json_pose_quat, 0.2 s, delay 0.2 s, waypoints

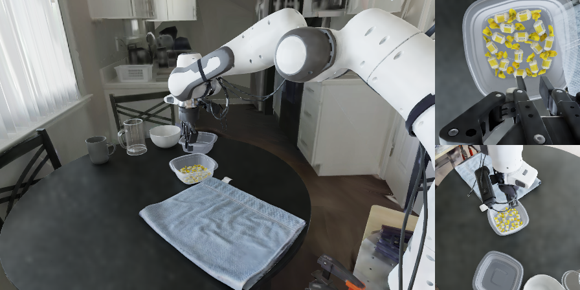R 771 -176 136, 7 2 -100, -85 53 -5, 23. Camera 125 546 562, 53 -75 -40, -82 -57 -2
{"arm": {"position": [0.771, -0.176, 0.136], "rotation": [0.034, -0.487, 0.873, -0.010], "gripper": 0.023}}

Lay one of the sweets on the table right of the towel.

{"arm": {"position": [0.780, -0.178, 0.119], "rotation": [0.041, -0.488, 0.872, -0.015]}}
